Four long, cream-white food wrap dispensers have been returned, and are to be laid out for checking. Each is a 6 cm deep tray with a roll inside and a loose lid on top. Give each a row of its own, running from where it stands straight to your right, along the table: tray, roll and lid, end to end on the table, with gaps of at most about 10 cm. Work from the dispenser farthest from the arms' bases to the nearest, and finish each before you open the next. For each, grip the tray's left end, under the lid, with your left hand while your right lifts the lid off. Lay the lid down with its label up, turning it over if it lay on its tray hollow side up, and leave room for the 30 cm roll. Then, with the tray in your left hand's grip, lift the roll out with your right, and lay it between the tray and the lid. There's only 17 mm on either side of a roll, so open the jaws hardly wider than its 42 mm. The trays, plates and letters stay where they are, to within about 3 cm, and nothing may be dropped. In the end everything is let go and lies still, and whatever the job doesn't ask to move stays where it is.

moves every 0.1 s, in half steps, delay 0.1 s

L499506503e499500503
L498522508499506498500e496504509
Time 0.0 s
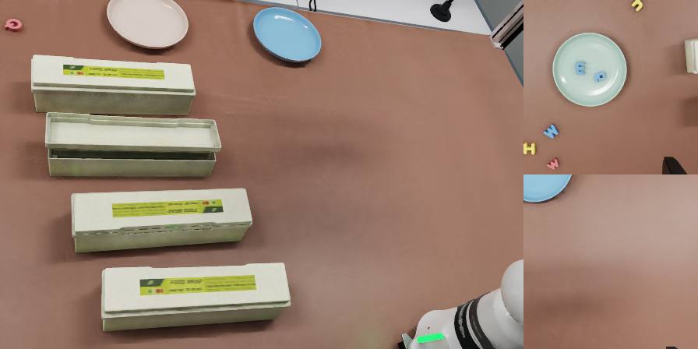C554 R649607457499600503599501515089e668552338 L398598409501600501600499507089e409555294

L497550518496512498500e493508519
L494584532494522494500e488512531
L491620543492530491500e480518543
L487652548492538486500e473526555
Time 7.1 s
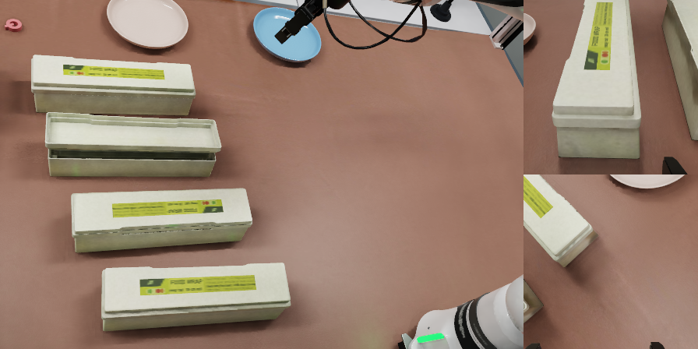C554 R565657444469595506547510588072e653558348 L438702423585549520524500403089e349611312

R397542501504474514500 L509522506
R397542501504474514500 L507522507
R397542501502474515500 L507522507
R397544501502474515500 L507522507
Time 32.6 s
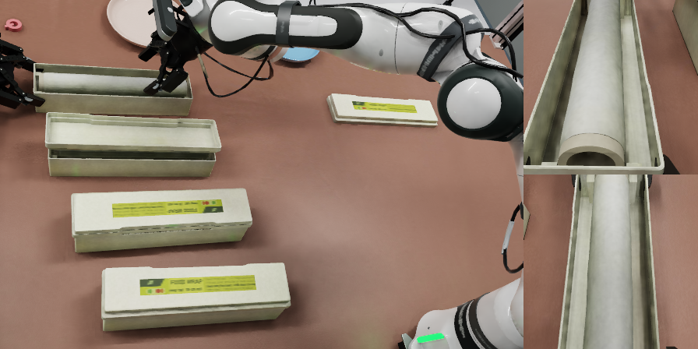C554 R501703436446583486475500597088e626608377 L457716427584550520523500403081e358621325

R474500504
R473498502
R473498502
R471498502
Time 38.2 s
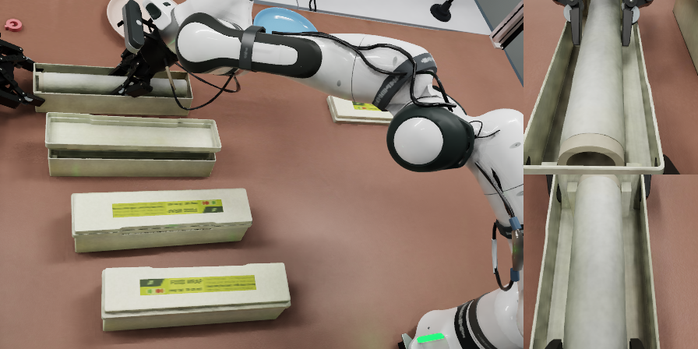C554 R489713435444582488477498597047e616627373 L457716427584550520523500403081e358621325

R502498499
R503498498
R503498498
R502498496
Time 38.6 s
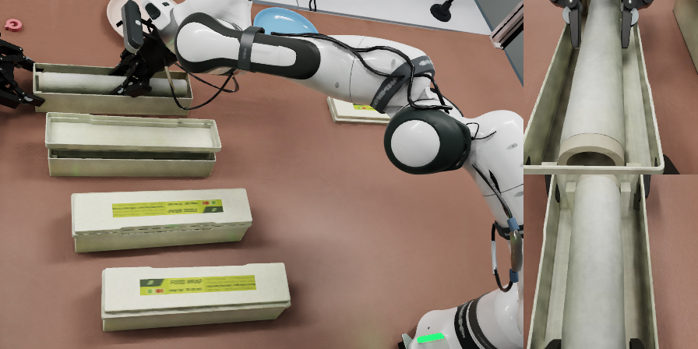C554 R489713435445582488477499597047e616628373 L457716427584550520523500403081e358621325

hold
hold
hold
hold
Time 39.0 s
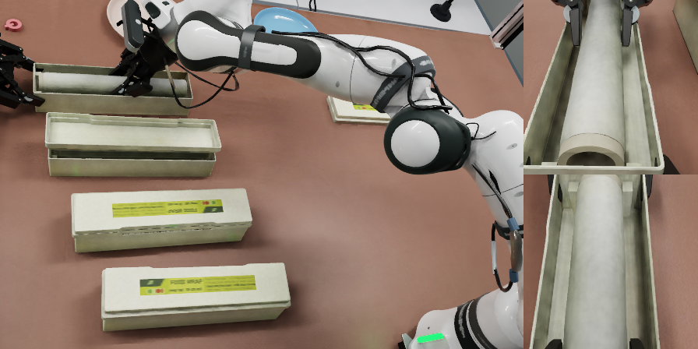C554 R489713435445583487477500597047e616628373 L457716427584550520523500403081e358621325

hold
hold
hold
hold
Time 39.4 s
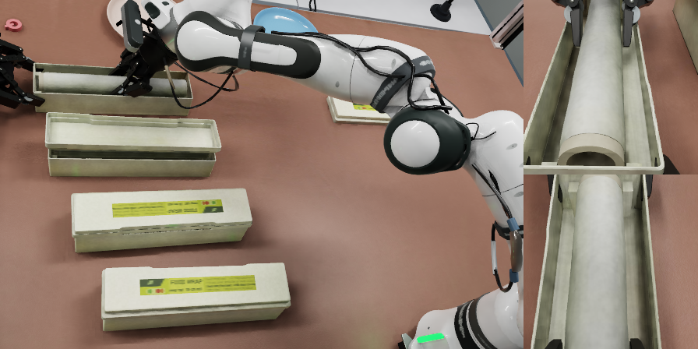C554 R489713434445583487477500597047e616628373 L457716427584550520523500403081e358621325

R501500502500500500460
R501500502500500500460
R501500502500500500460
R502500499500500500460
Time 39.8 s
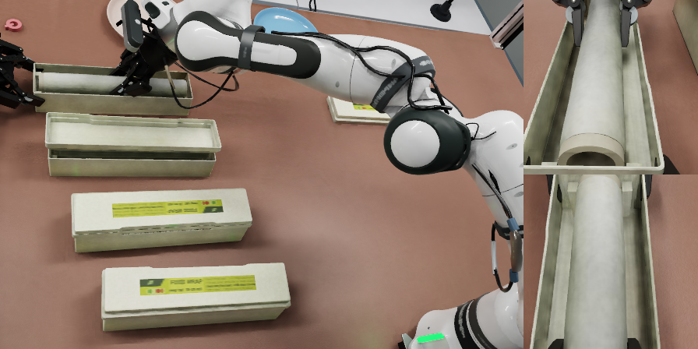C554 R489713435445583487477500597043e616628373 L457716427584550520523500403081e358621325

R502500499500500500460
R502500499500500500460
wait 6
R500484500
R500470500
R502444499
R502418499
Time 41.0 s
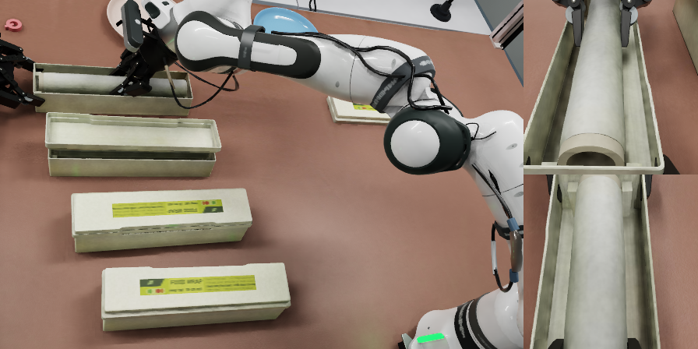C554 R489713435445583487477500597043e616627373 L457716427584550520523500403081e358621325

R507394500
R515382498
R544396499
R567416498
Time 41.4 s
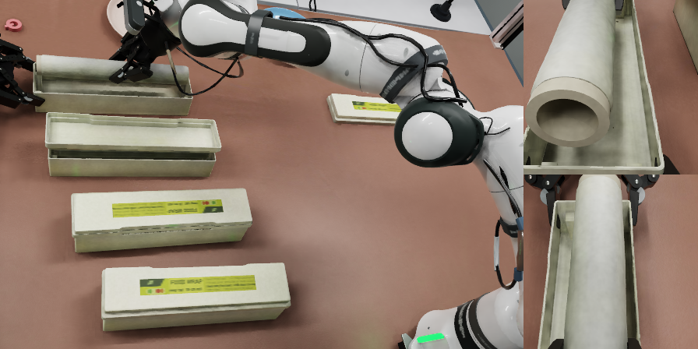C554 R488699437444582489478498598043e618619374 L457716427584550520523500403081e358621325

R592446500493498497490
R605468498494498499490
R607480497
R606486496
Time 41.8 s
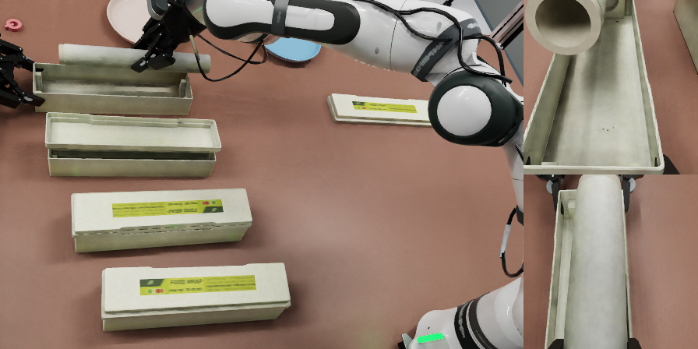C554 R500695440446584489479500598043e625608376 L457716427584550520523500403081e358621325

R601486492496498505490
R599482493497498507490
R597478494499498506490
R598478495
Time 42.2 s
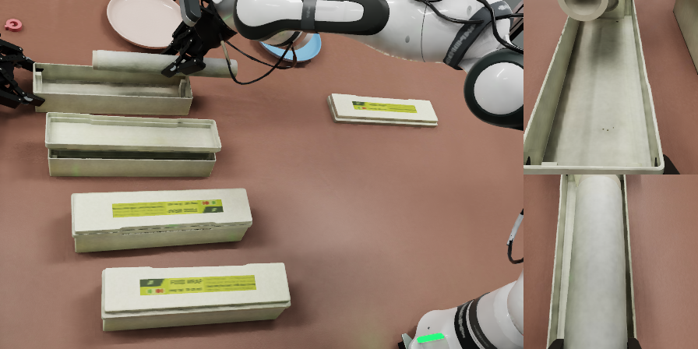C554 R515697443447584488479501598043e635599380 L457716427584550520523500403081e358621325

R598476495
R598476498
R596476499
R594478500
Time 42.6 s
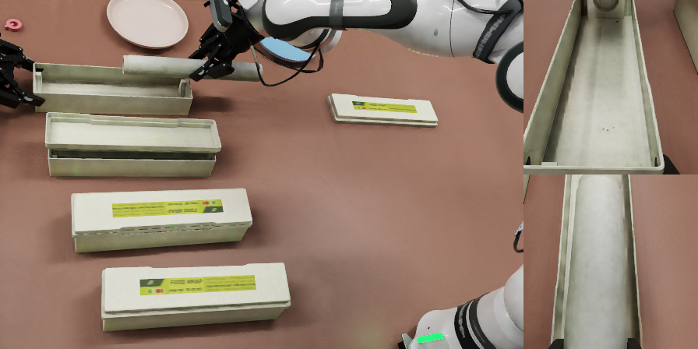C554 R532698445447584488479501598043e646592381 L457716427584550520523500403081e358621325

R594478500500500507490
R593478501500502507490
R594478503501502506490
R594478503
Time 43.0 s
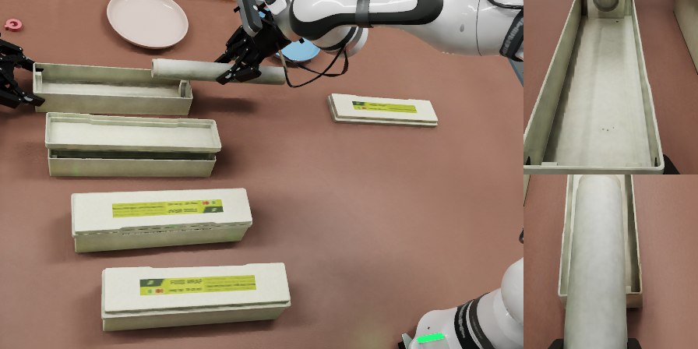C554 R545698448447584488479501598043e653588382 L457716427584550520523500403081e358621325

R594478503
R591476502
R592476504
R590478505
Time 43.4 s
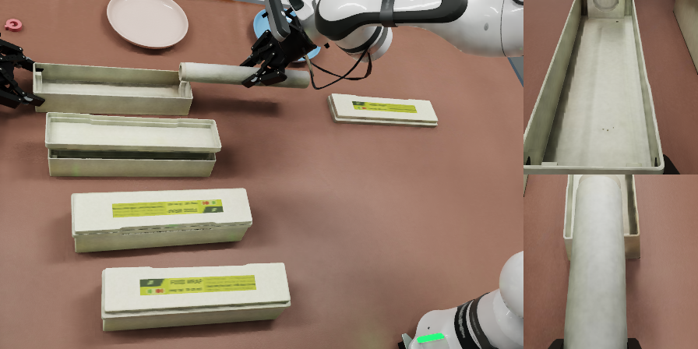C554 R561699451447584488480501598043e662584381 L457716427584550520523500403081e358621325

R585492504
R580506500
R555530494
R530544491499500506490
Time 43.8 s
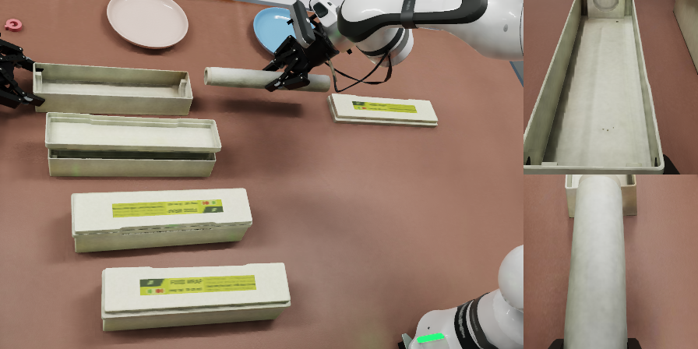C554 R574702453447584489480501598043e668583381 L457716427584550520523500403081e358621325

R507538493500500507490
R490542499500502507490
R486540504503500508490
R485538507503500508490
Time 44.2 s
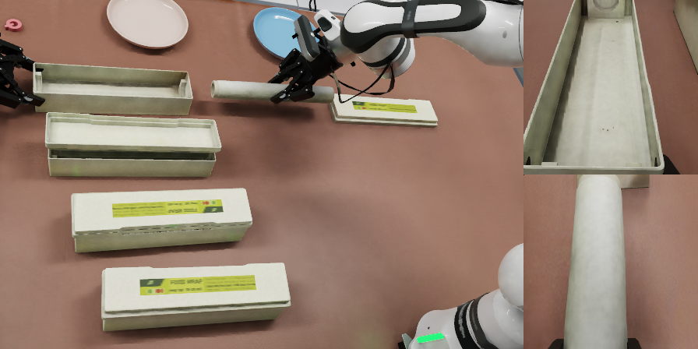C554 R578710451447584487480502598043e670586383 L457716427584550520523500403081e358621325

R485532509504500507490
R486526511503500505490
R485520514503500505490
R486514516503500505490
